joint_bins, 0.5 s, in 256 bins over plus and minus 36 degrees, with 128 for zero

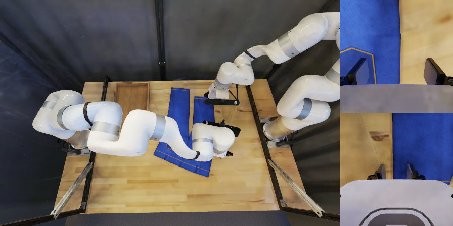R joints 253 19 -291 34 -39 31 -89, 202 -223 28, 0 0 -100, 9 100 0, 39. L joints -14 60 7 123 -7 57 -78, -115 -168 30, -1 -7 -100, -31 -95 7, 80. Camera -281 56 890, 43 -1 -90, -4 -100 -1

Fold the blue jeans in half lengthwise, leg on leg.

137 132 118 129 122 126 133 115 129 133 128 133 128 130 128 116
